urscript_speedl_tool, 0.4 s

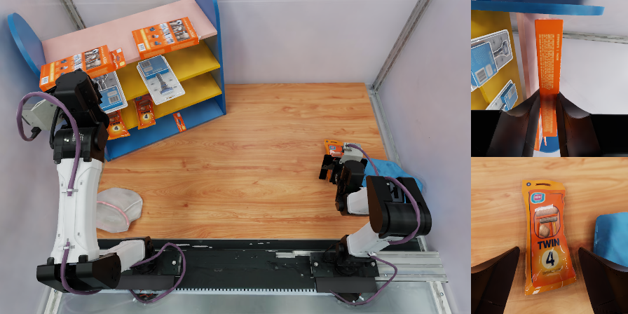R 348 932 490, 15 44 88, 99 -1 -16, 90. L -396 494 517, -65 17 74, -10 -99 14, 21. Camera 961, -2 86 50, 100 3 0

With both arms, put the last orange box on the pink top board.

speedl(in_tool([-0.051, -0.001, 0.020, 0.00, 0.01, 0.01]), a=5) # right
rq_move(0) # right
speedl(in_tool([-0.029, -0.046, 0.112, -0.03, -0.03, 0.02]), a=5) # left
rq_move(255) # left
